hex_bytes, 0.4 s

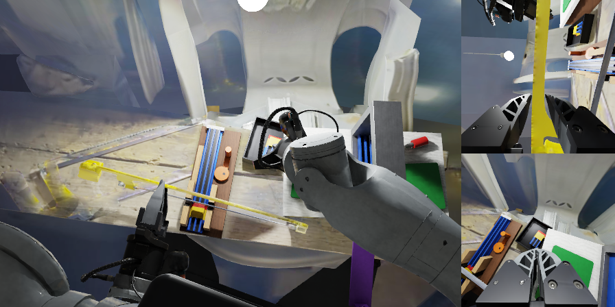R 104 860 267, -11 90 43, 97 0 25, 0. L -125 822 180, 22 5 97, 1 100 -6, 25. Camera 992, 0 96 29, 100 0 0

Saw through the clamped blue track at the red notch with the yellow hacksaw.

800800800800800800FFF806814804800800800FFF
